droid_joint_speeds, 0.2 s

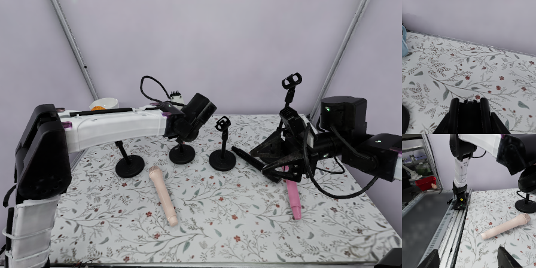R joints 29 69 47 -1 -70 -13, 177 -116 278, -18 97 -14, 98 16 -15, 59. L joints -49 122 104 -37 -54 -49, 437 105 189, 84 27 -47, 31 -95 0, 38. Camera -91 9 579, 77 2 -64, 2 -100 -1

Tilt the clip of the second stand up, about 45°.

[0.00, 0.00, 0.00, 0.00, 0.00, 0.00, 0.35, 0.00, 0.03, 0.01, -0.04, -0.01, -0.03, 0.66]
